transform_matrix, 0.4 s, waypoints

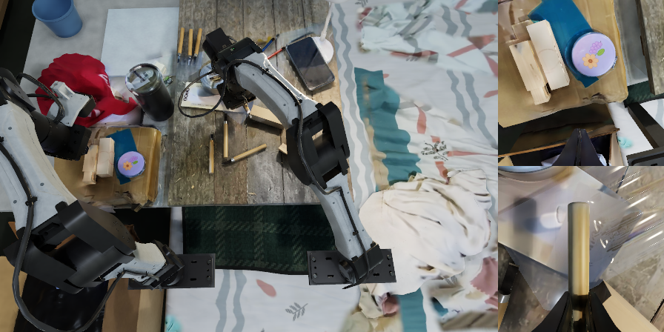R 442 38 64, 23 -4 -97, 39 -91 13, 11. L 249 376 205, 15 -6 -99, -26 -96 1, 0. Camera -14 23 824, 33 0 -95, -2 -100 -1
right matrix: 0.893 0.390 0.226 0.442 0.407 -0.912 -0.037 0.038 0.191 0.125 -0.974 0.064; gripper: 0.011
left matrix: 0.953 -0.264 0.150 0.249 -0.259 -0.964 -0.055 0.376 0.159 0.014 -0.987 0.205; gripper: 0.000

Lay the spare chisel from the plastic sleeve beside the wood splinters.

right matrix: 0.683 0.707 0.184 0.406 0.720 -0.694 -0.005 0.053 0.125 0.136 -0.983 0.087; gripper: 0.007
left matrix: 0.952 -0.265 0.151 0.249 -0.259 -0.964 -0.056 0.376 0.160 0.014 -0.987 0.205
